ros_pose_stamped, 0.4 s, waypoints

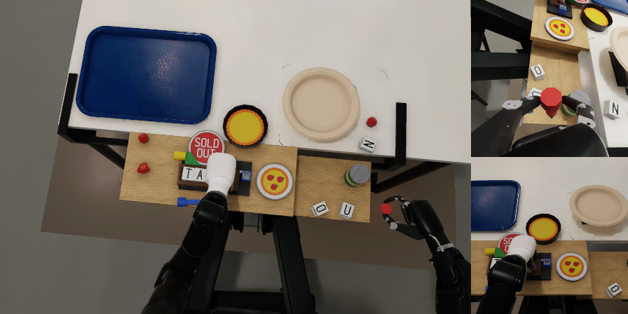R 371 -328 119, 18 71 -68, 96 2 27, 26, tips 0 102 182, 1 142 180, -8 100 123, -30 101 120, -51 110 120. L 436 88 37, 4 -27 -96, 100 -1 5, 13, tips 12 111 183, 11 142 183, 14 106 127, 37 110 123, 59 116 121. Camera 226 54 1233, 22 2 -98, 9 -100 0
right_pose: {position: {x: 0.3709, y: -0.3281, z: 0.1185}, orientation: {x: -0.606, y: -0.689, z: -0.354, w: 0.183}}
right_gripper: {position: 0.0257}
right_thumb: {thumb_x: -0.0002, thumb_y: 0.1020, thumb_z: 0.1815}
right_index: {index_x: 0.0009, index_y: 0.1420, index_z: 0.1800}
right_middle: {middle_x: -0.0079, middle_y: 0.1003, middle_z: 0.1234}
right_ring: {ring_x: -0.0298, ring_y: 0.1009, ring_z: 0.1201}
right_little: {little_x: -0.0513, little_y: 0.1100, little_z: 0.1200}
left_pose: {position: {x: 0.4356, y: 0.0880, z: 0.0366}, orientation: {x: 0.705, y: 0.696, z: -0.079, w: 0.110}}
left_gripper: {position: 0.0126}
left_thumb: {thumb_x: 0.0118, thumb_y: 0.1115, thumb_z: 0.1828}
left_index: {index_x: 0.0112, index_y: 0.1423, index_z: 0.1830}
left_middle: {middle_x: 0.0144, middle_y: 0.1057, middle_z: 0.1271}
left_ring: {ring_x: 0.0368, ring_y: 0.1102, ring_z: 0.1231}
left_little: {little_x: 0.0589, little_y: 0.1160, little_z: 0.1207}

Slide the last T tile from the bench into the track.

right_pose: {position: {x: 0.3702, y: -0.3281, z: 0.1179}, orientation: {x: -0.605, y: -0.688, z: -0.355, w: 0.184}}
right_gripper: {position: 0.0094}
right_thumb: {thumb_x: -0.0002, thumb_y: 0.1012, thumb_z: 0.1818}
right_index: {index_x: 0.0010, index_y: 0.1407, index_z: 0.1798}
right_ring: {ring_x: -0.0297, ring_y: 0.1009, ring_z: 0.1200}
left_pose: {position: {x: 0.4344, y: 0.1149, z: 0.0344}, orientation: {x: 0.703, y: 0.699, z: -0.077, w: 0.105}}
left_gripper: {position: 0.0136}
left_ring: {ring_x: 0.0368, ring_y: 0.1102, ring_z: 0.1230}
